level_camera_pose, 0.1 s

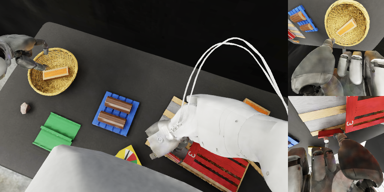R 71 761 112, 17 99 2, 98 -17 11, 30, tips -45 -77 195, -43 -117 194, -21 -78 98, -2 -81 93, 17 -87 81. L -337 705 402, 24 97 -1, -19 6 98, 46, tips -49 72 198, -47 127 196, -19 78 100, 0 81 94, 19 84 83. Camera 842, 0 93 36, 100 0 0
R518690278517599502598483511030t500500500i500500500m500500500r500500500l500500500 L416676350524597499481506598046t500500500i500500500m500500500r500500500l500500500

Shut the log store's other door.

R519690280517599501599483502030 L416676350524597499481506598048t500501500i500499500
